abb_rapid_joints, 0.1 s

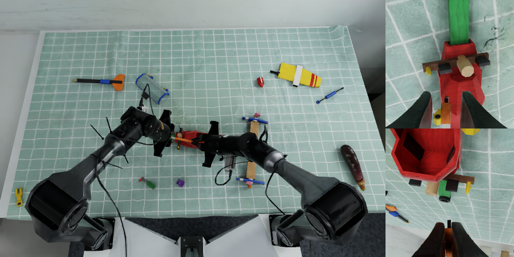R joints 33 90 -44 74 23 66, 269 -17 109, 30 65 -70, -95 20 -22, 6. L joints -33 95 -68 -12 51 -102, 286 66 117, 15 -28 -95, 95 -21 21, 20. Camera 6 0 928, 36 -1 -93, -2 -100 0
T_ROB_R: MoveAbsJ [33.4,90.2,-44.0,73.9,23.0,65.8], vmax, fine, tool0;
T_ROB_R: g_MoveTo 5.6;
T_ROB_L: MoveAbsJ [-32.6,94.7,-67.5,-12.4,50.6,-102.4], vmax, fine, tool0;
T_ROB_L: g_MoveTo 20.1;

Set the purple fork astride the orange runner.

T_ROB_R: MoveAbsJ [33.7,90.0,-43.8,74.1,22.8,65.6], vmax, fine, tool0;
T_ROB_R: g_MoveTo 0.0;
T_ROB_L: MoveAbsJ [-32.6,94.7,-67.5,-12.5,50.6,-102.5], vmax, fine, tool0;
T_ROB_L: g_MoveTo 0.0;
